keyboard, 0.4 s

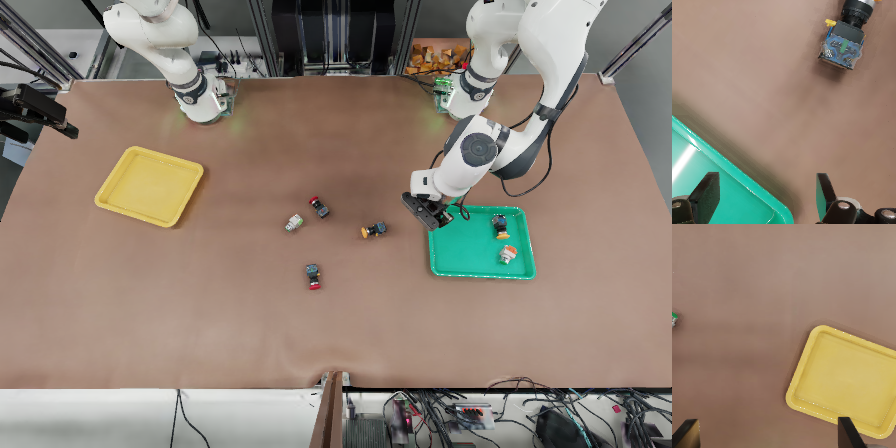R -511 403 312, 3 100 9, -100 3 -7, 84. L 259 816 322, -3 100 0, -62 -1 78, 62. Camera 939, -2 94 34, 100 2 0

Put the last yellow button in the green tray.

L> a45 s1 e7 z5
